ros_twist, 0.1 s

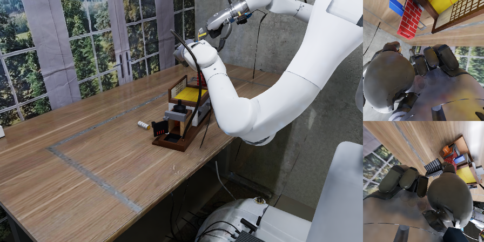R 543 -204 247, 10 0 -100, -98 -16 -9, 44, tips -73 -133 230, -72 -190 231, -38 -144 129, -10 -143 128, 2 -156 117. L 535 -101 225, -4 -72 -70, 100 -6 0, 32, tips -65 143 223, -63 183 223, -30 148 125, -9 148 127, 6 160 114. Camera -58 863 550, 51 -71 -48, -81 -58 0

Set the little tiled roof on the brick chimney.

right_twist: {linear: {x: -0.017, y: 0.133, z: 0.026}, angular: {x: 0.00, y: 0.01, z: 0.03}}
right_gripper: {position: 0.029}
right_thumb: {thumb_x: 0.000, thumb_y: 0.000, thumb_z: 0.000}
right_index: {index_x: 0.000, index_y: 0.000, index_z: 0.000}
right_middle: {middle_x: 0.000, middle_y: 0.000, middle_z: 0.000}
right_ring: {ring_x: 0.000, ring_y: 0.000, ring_z: 0.000}
right_little: {little_x: 0.000, little_y: 0.000, little_z: 0.000}
left_twist: {linear: {x: -0.024, y: 0.092, z: 0.073}, angular: {x: -0.01, y: -0.01, z: -0.04}}
left_gripper: {position: 0.045}
left_thumb: {thumb_x: -0.012, thumb_y: -0.022, thumb_z: 0.004}
left_index: {index_x: -0.012, index_y: 0.027, index_z: 0.004}
left_middle: {middle_x: 0.000, middle_y: 0.000, middle_z: 0.000}
left_ring: {ring_x: 0.000, ring_y: 0.000, ring_z: 0.000}
left_little: {little_x: 0.000, little_y: 0.000, little_z: 0.000}
